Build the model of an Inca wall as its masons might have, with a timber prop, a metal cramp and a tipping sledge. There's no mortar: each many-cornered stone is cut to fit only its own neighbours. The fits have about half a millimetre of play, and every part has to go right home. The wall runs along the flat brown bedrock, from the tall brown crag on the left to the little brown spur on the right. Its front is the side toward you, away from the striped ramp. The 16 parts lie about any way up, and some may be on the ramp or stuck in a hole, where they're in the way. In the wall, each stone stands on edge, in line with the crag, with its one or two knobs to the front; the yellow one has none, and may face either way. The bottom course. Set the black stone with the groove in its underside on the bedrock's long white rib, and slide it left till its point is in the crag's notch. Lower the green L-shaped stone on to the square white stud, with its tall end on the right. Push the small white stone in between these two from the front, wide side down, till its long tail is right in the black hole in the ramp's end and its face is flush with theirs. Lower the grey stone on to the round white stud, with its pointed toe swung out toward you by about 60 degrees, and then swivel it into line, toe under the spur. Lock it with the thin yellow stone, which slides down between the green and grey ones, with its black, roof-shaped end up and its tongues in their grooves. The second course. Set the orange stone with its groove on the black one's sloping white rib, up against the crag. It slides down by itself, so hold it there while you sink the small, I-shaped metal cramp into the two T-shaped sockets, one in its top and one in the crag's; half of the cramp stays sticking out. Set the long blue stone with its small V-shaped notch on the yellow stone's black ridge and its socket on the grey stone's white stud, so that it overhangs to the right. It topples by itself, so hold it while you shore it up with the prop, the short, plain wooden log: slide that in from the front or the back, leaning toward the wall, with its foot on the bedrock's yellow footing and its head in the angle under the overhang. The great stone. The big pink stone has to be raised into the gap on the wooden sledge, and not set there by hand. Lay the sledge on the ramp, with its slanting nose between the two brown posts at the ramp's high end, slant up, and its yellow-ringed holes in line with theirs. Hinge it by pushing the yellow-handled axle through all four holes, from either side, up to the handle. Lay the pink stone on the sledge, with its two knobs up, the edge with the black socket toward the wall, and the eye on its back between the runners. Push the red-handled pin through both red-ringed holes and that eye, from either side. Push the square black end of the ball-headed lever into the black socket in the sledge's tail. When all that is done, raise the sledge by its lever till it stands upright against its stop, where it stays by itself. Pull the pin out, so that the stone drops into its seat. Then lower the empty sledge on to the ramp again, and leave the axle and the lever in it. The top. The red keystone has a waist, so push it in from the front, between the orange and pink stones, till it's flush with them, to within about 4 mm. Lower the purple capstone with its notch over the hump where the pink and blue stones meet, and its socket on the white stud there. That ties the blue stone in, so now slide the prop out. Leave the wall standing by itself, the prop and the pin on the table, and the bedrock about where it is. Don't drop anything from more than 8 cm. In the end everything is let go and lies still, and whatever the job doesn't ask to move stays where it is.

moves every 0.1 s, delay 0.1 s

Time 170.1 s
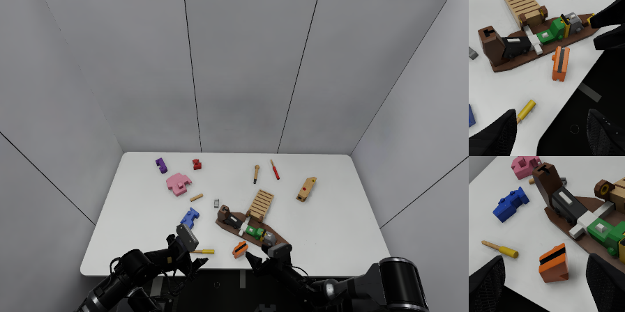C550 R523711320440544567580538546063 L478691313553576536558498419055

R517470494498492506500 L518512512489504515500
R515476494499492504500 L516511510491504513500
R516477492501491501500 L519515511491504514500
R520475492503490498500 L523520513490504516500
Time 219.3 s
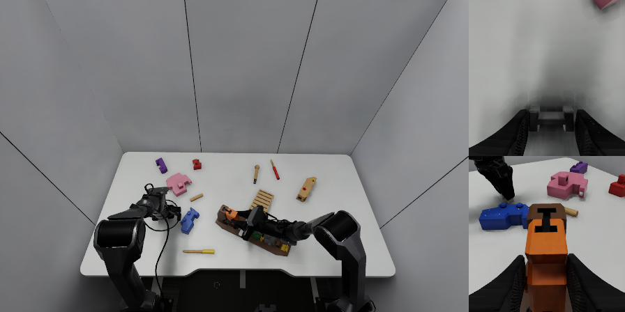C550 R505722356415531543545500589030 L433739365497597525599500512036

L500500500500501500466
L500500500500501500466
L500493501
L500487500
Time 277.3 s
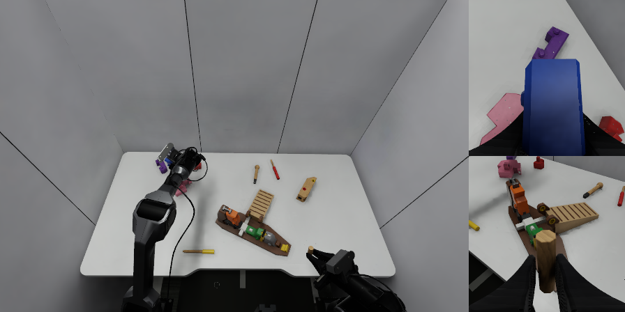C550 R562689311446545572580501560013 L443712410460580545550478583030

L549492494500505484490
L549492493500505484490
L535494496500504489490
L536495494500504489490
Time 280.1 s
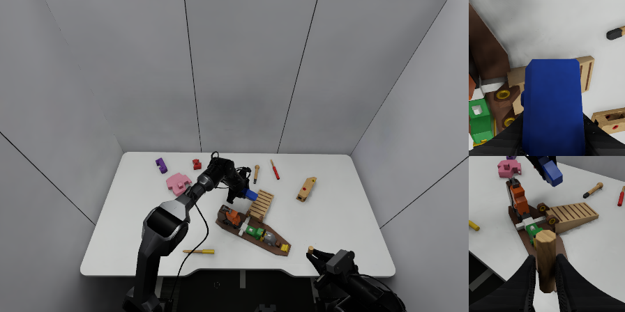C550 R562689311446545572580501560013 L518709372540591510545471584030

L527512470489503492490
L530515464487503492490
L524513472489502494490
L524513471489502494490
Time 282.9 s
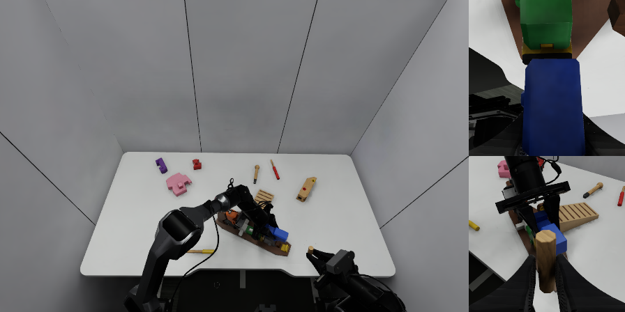C550 R562689311446545572580501560013 L544719336563571468548497588030

L502508498
L502506498
L501503499
hold
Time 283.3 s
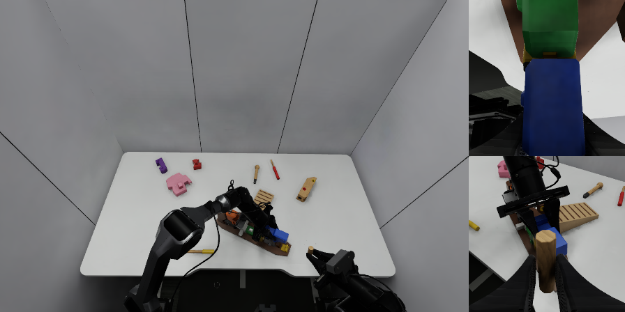C550 R562689311446545572580501560013 L544721335563570468546498589030

hold
hold
L500500499
L501500499
hold
L502500499
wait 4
L500500500
L500501500
L500502500
L499502500
L499503500
L499504500
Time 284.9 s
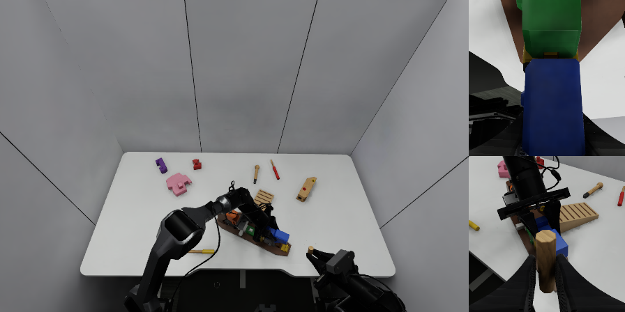C550 R562689311446545572580501560013 L545721335564570468546499589030

L499505500
L499506500
L499505500
L499505500
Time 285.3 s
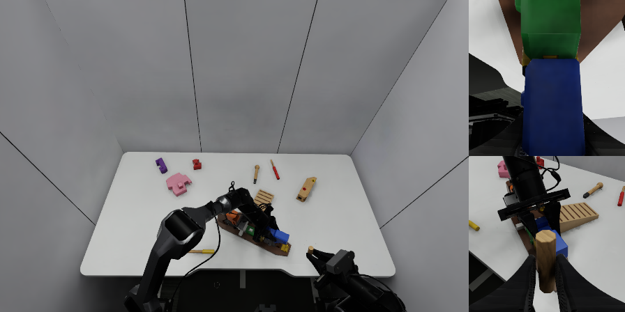C550 R562689311446545572580501560013 L545722335564570468546498589030

L499505500
L499505500
L499505500
L500504500
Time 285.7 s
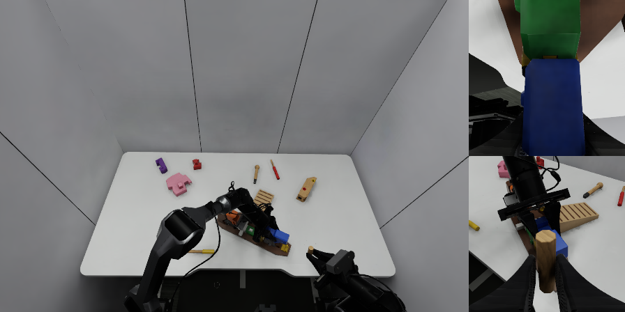C550 R562689311446545572580501560013 L545722335564570468546498589030

L500504500
L499504499
L500504499
L500504499
L499503499
L499503499
L500503499
L500503499
L500502499
L500502499
L500502499
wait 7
L500503500
L499505500499501500490
L499505500
L500504500
L500503500
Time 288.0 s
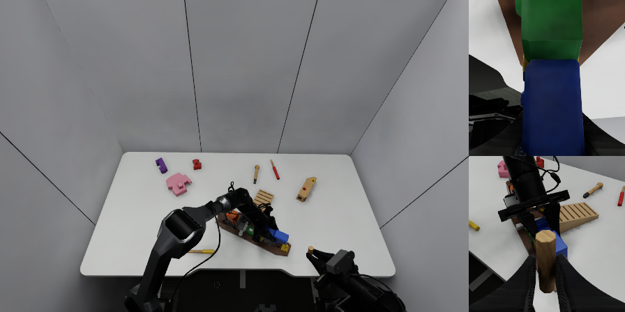C550 R562689311446545572580501560013 L545722335564569467546499589030

L500503500
L500503500
L500503500
L500503500
L500503500
L500503500
L500503500
L500503500
L500503500
L500503500
R508500514502505496490 L500503500
R515499528504510492490 L500503500
R514499527504510492490 L500503500
R516496531505510491490 L500503500
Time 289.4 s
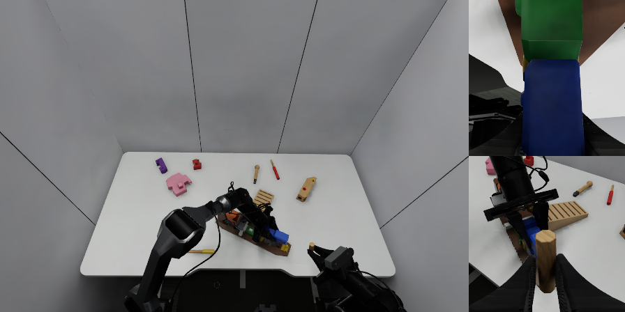C550 R565690315453547575583495555013 L545722335564569467546499589030

R517495535506510490490 L500503500
R517494535507509490490 L500503500
R516493538508507488490 L500503500
R516493541508506486490 L500503500
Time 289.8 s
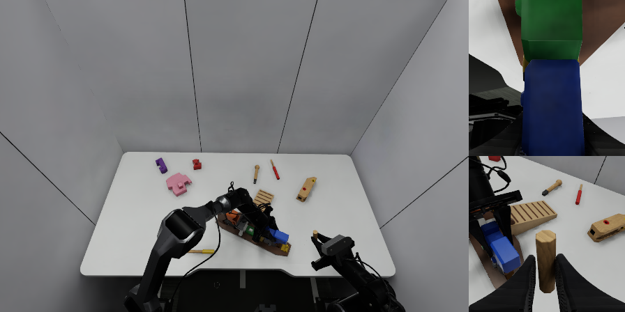C550 R570690325467548581588485544013 L545722335564569467546499589030

R515493540508505486490 L500503500
R509494542510502486490 L500503500
R503496544510498487490 L500503500
R500496544511496487490 L500503500
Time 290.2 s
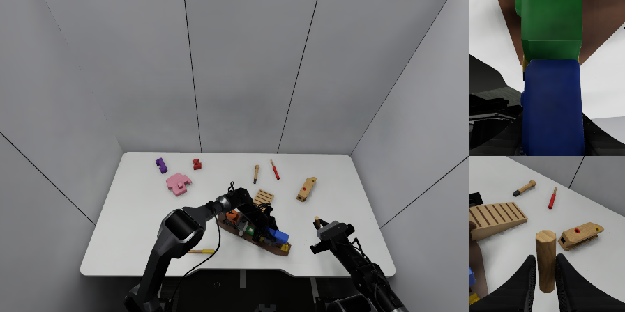C550 R575691337479547586587469538013 L545722335564569467546499589030

R498507539507492488490 L500503500
R495518534502490489490 L500503500
R493526530497488491490 L500503500
R487531523495485495490 L500503500
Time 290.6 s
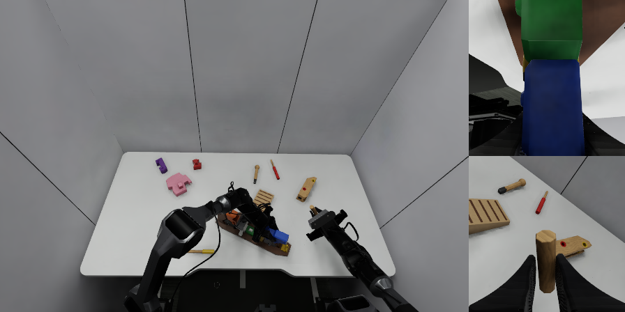C550 R576695350480547586578454542013 L545722335564569467546499589030

R482533517494483499490 L500503500
R482529512495485501490 L500503500
R481529506493484504490 L500503500
R480532501491484506490 L500503500
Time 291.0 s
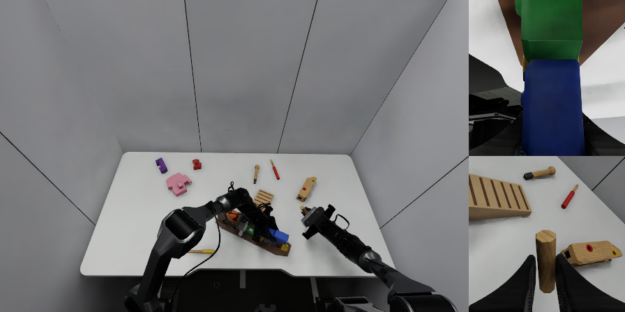C550 R571708355468555577568456559013 L545722335564569467546499589030

R483525499492487506490 L500503500
R482526493491487507490 L500503500
R482528490489486510490 L500503500
R481530483487485512490 L500503500
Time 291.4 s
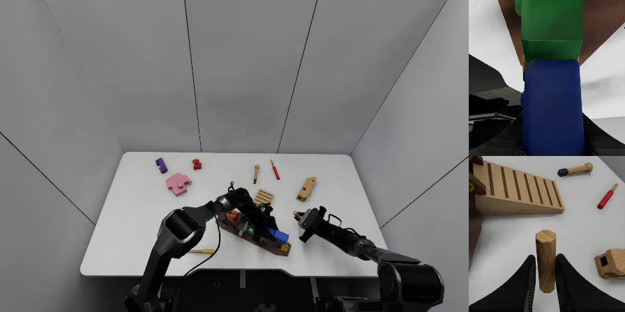C550 R566718354454560565561468573013 L545722335564569467546499589030

R480528480486485513490 L500503500
R486517485490489510490 L500503500
R488512485491491509490 L500503500
R489511485492492509490 L500503500
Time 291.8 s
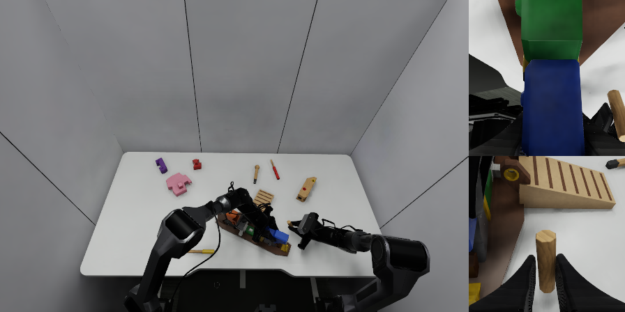C550 R561727348438562549552485584013 L545722335564569467546499589030

R489511484492493509490 L500503500
R491508487493494508490 L500503500
R493506489496497505490 L500503500
R493504490497498503490 L500503500
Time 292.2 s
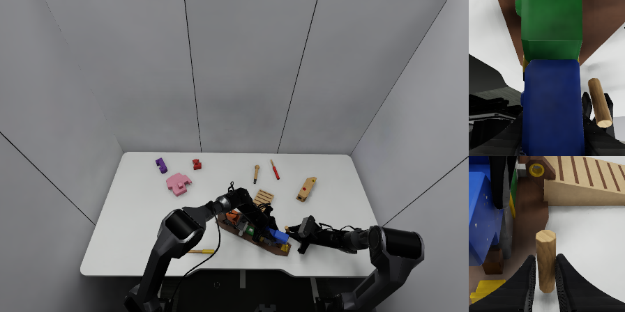C550 R558730344430560540547496588013 L545722335564569467546499589030

R494504490498499502490 L500503500
R493505489498499502490 L500503500
R493505489499499502490 L500503500
R493505489499499502490 L500503500
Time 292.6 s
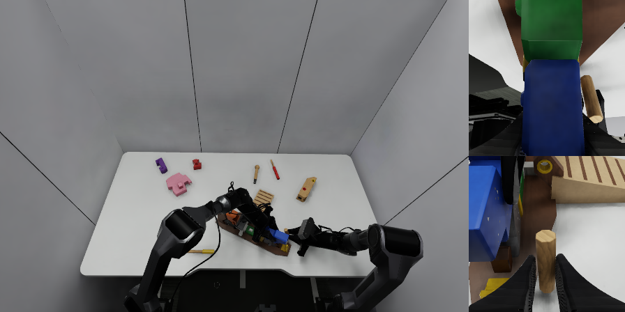C550 R558731342429559539547498588013 L545722335564569467546499589030

R493504489499498502490 L500503500
R494503491 L500503499
R495501493 L500503500
R496501495 L500503500
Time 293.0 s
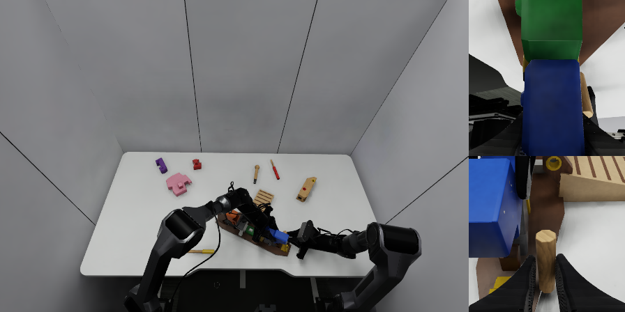C550 R556732340429559538546499589013 L545722335564569467546499589030

R496501495 L500503500
R496501495 L500503500
R496501495 L500503500
R497501497 L500503500
R498500498 L500503500
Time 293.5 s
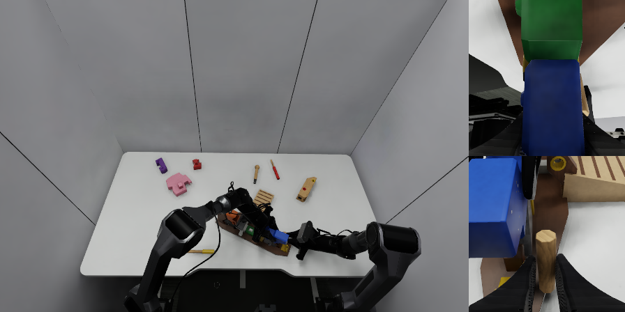C550 R556732339428558537546499589013 L545722335564569467546499589030

L500503500
L500503500
L500503500
L500503500
L500503500
L500503500
R499499499500500501490 L500503500
R499499499 L500503500
R498499499501500502490 L500503500
L500503500
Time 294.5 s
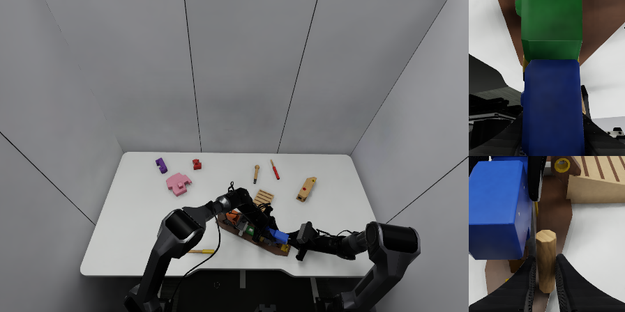C550 R555732338427558537545500589013 L545722335564569467546499589030

L500503500
L500503500
L500503500
L500503500
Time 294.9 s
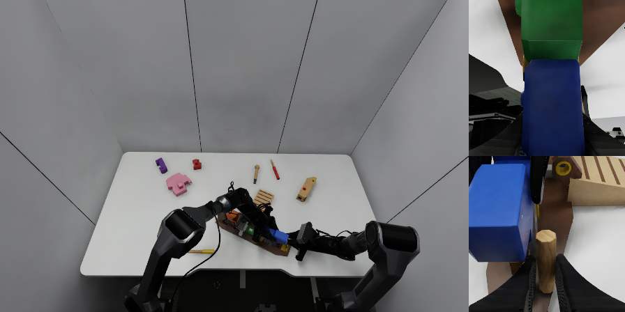C550 R555732338426557537545500589013 L545722335564569467546499589030

L500503500
L500503500
L500503500
L500503500
L500503500
L500503500
L500503500
L500503500
R500500499 L499501500499500500490
L499499500499500499490
L499497500499501498490
L499495501499501497490
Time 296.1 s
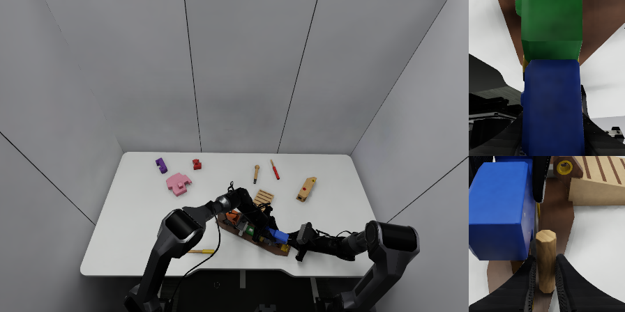C550 R554732338426557537545500589013 L545722335565569467546499589030

R499500498 L499496501
R498500496 L499496501
R497499494 L499497501
R497499494 L499497501
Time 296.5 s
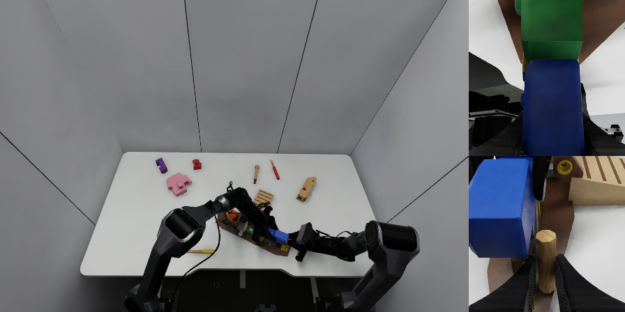C550 R554732338426557537545500589013 L545722335566567466547499588030

R497499494 L499497501
R497498493 L499497501
R496499491 L499497501
R495499490 L499497501
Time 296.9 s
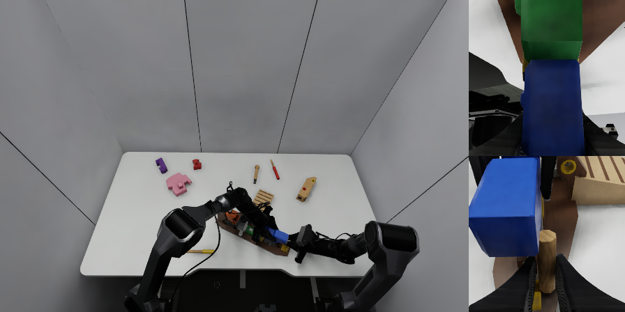C550 R554732336427556539547500589013 L545722335566567466547499588030

R495500490 L499497501
R495501490499498496490 L499498501
R494502489498498494490 L500498501
R495502490497497495490 L501499501500499501490
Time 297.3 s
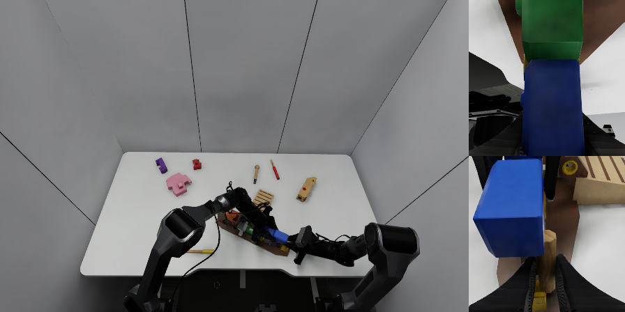C550 R553732336428556540548500588013 L544722335566567465548499588030

R495502490498497497490 L501500501501499502490
R495502490498496498490 L502501500501499503490
R495502490499495498490 L502502500502499503490
R495502491499496498490 L502502500502499503490
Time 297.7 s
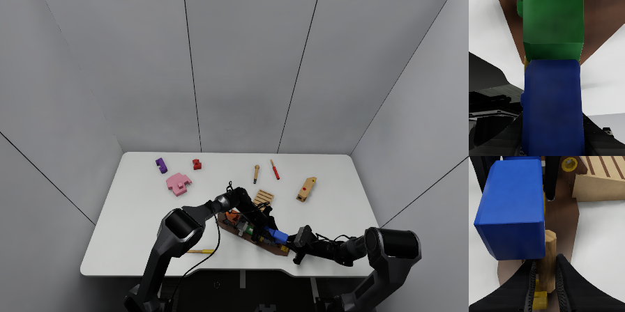C550 R553732335430560540550500587013 L544722335565567465547500588030

R496501492499496499490 L502501500
R497501494500497499490 L501501499
R498501496
R499501497
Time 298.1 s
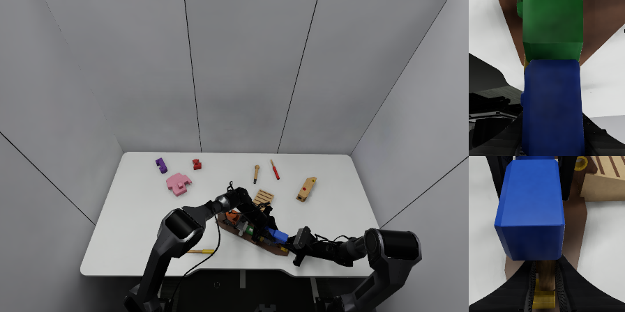C550 R552732334430560538547499588013 L544722335565568466547499588030

hold
hold
hold
hold
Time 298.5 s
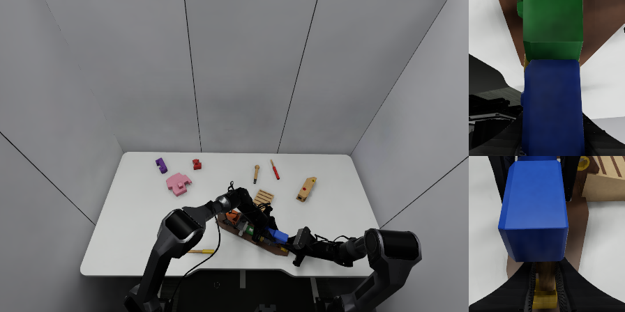C550 R552732334430560538547499588013 L544722335564569467547499588030

hold
R502500504501499502490 L500499500499500499490
R504499508502499505490 L500499500499500498490
R504500508502500504490 L499498500498500497490
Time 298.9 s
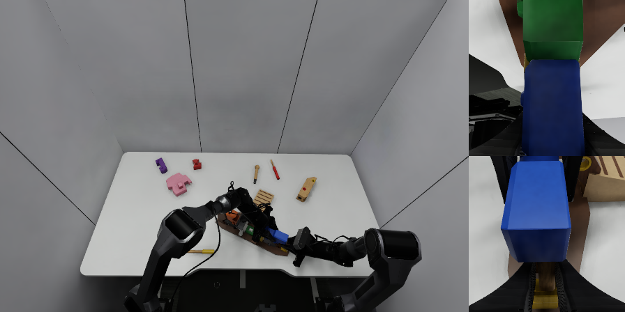C550 R552732333429560537546500589013 L544722335564569467547499588030

R505500508 L499497501498500496490
R508500513501503501490 L499497501498500497490
R509500517501503501490 L499498502
R509500517501503501490 L499498501
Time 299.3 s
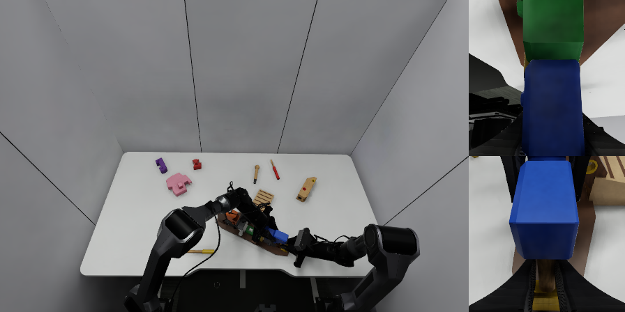C550 R552732333426557535543500590013 L544722335565569467546499589030

R510500519501504501490 L500497501
R511500521501505501490 L500498501
R512500523501506500490 L500498501
R512500522501506500490
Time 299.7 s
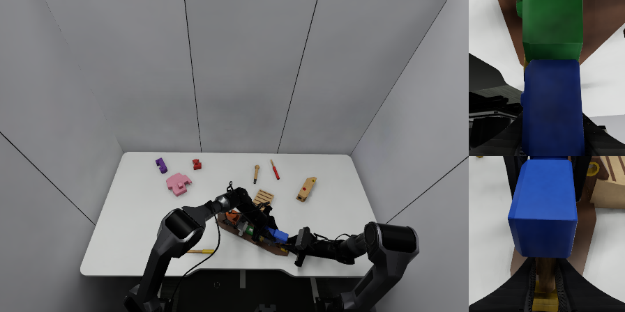C550 R552732333424556533540500592013 L544722335565568466546500589030

R512500521500507500490 L500500500501501500490
R511500521500507500490 L500501499
R511500520501508500490 L501502499502501502490
R511500520501508500490 L501503499502501503490
